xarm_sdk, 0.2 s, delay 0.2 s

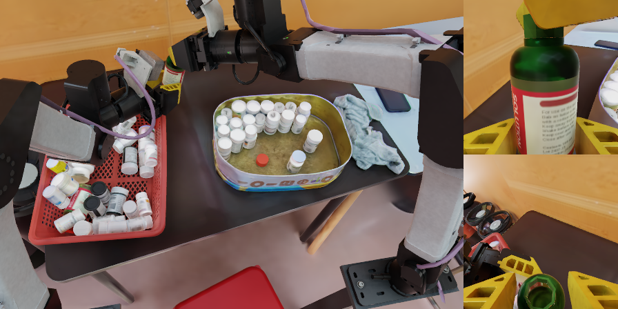R 449 55 205, 47 80 -38, 76 -58 -28, 38. L 431 82 135, 59 -79 -15, -80 -60 -3, 39. Camera -59 78 640, 50 -16 -85, -17 -98 8
right.set_servo_cartesian([449.1, 55.3, 205.0, -143.5, -61.9, 19.4])
right.set_gripper_position(345)
left.set_servo_cartesian([431.4, 82.3, 134.8, -170.2, -81.0, -63.0])
left.set_gripper_position(351)

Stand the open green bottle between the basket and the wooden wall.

right.set_servo_cartesian([448.8, 55.6, 205.0, -143.5, -61.9, 19.4])
right.set_gripper_position(49)
left.set_servo_cartesian([431.5, 82.3, 134.8, -169.9, -81.0, -63.3])
left.set_gripper_position(224)
